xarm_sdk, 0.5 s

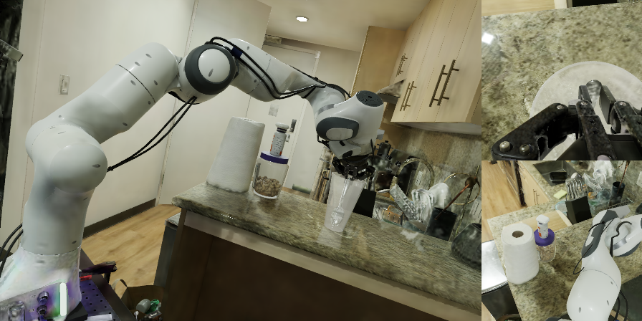R 824 -216 173, 62 23 -75, 34 -94 -1, 16. Camera -215 -656 352, 73 66 -19, 69 -69 23
arm.set_servo_cartesian([824.2, -216.1, 173.0, -179.6, -41.5, 19.6])
arm.set_gripper_position(158)

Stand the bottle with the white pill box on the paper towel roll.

arm.set_servo_cartesian([823.1, -216.5, 185.8, -179.6, -41.4, 19.6])
arm.set_gripper_position(284)
